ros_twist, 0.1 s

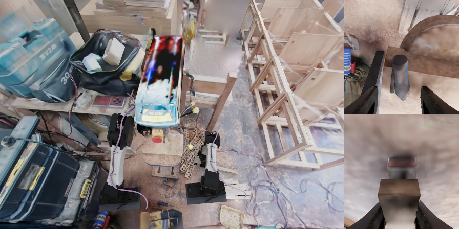R 249 -358 32, -8 -27 -96, 95 -31 1, 27. L 360 95 481, -28 1 -96, 8 -100 -4, 42. Camera -108 -44 1403, 55 -3 -83, -7 -100 0

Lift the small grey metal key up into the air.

right_twist: {linear: {x: 0.000, y: -0.002, z: -0.014}, angular: {x: 0.00, y: 0.00, z: 0.00}}
right_gripper: {position: 0.000}
left_twist: {linear: {x: -0.001, y: 0.001, z: -0.017}, angular: {x: 0.00, y: 0.00, z: 0.00}}
left_gripper: {position: 0.042}
